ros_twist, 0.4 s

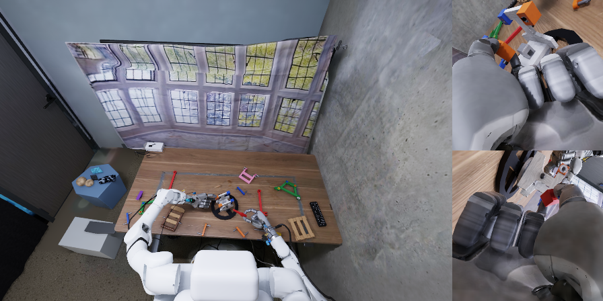R 384 -113 126, 13 96 -25, -94 20 28, 13, tips -48 -157 229, -47 -177 229, -23 -147 130, -4 -151 127, 16 -156 123. L 505 65 113, -18 -96 22, -3 -22 -98, 21, tips -66 152 222, -67 181 222, -30 149 127, -9 149 125, 11 154 120. Camera -87 5 1293, 65 0 -76, 2 -100 1

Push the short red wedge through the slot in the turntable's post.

right_twist: {linear: {x: 0.000, y: 0.000, z: 0.000}, angular: {x: 0.00, y: 0.00, z: 0.00}}
right_gripper: {position: 0.000}
right_thumb: {thumb_x: 0.000, thumb_y: 0.000, thumb_z: 0.000}
right_index: {index_x: 0.000, index_y: 0.000, index_z: 0.000}
right_middle: {middle_x: 0.000, middle_y: 0.000, middle_z: 0.000}
right_ring: {ring_x: 0.000, ring_y: 0.000, ring_z: 0.000}
right_little: {little_x: 0.000, little_y: 0.000, little_z: 0.000}
left_twist: {linear: {x: 0.022, y: -0.008, z: 0.000}, angular: {x: 0.00, y: 0.00, z: -0.44}}
left_gripper: {position: 0.000}
left_thumb: {thumb_x: 0.000, thumb_y: 0.000, thumb_z: 0.000}
left_index: {index_x: 0.000, index_y: 0.000, index_z: 0.000}
left_middle: {middle_x: 0.000, middle_y: 0.000, middle_z: 0.000}
left_ring: {ring_x: 0.000, ring_y: 0.000, ring_z: 0.000}
left_little: {little_x: 0.000, little_y: 0.000, little_z: 0.000}
